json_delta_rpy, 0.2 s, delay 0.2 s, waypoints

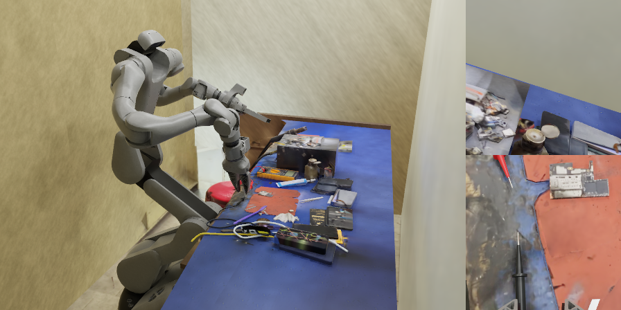R 437 -90 73, 6 36 -93, 99 -14 1, 28. L 427 265 265, 93 3 -37, 15 -94 30, 119. Camera 975 -1661 825, -33 88 -34, 94 35 0

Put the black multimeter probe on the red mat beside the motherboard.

{"right": {"position": {"x": -11.8, "y": -6.0, "z": 0.2}, "rotation": {"roll": -0.7, "pitch": 0.1, "yaw": 1.5}, "grip": 0.24}}
